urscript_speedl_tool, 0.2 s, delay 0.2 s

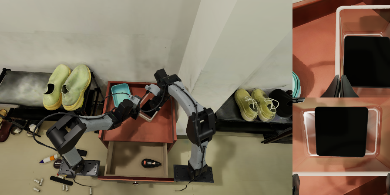R 87 846 454, -19 98 5, 58 8 81, 97. L -29 893 457, 49 57 66, 82 -6 -57, 4. Camera 1345, 2 86 50, 100 -2 0

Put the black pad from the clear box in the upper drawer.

speedl(in_tool([0.018, 0.007, 0.051, 0.02, -0.01, 0.04]), a=5) # right
rq_move(1) # right
speedl(in_tool([0.000, 0.000, 0.000, -0.01, -0.02, -0.01]), a=5) # left
rq_move(255) # left
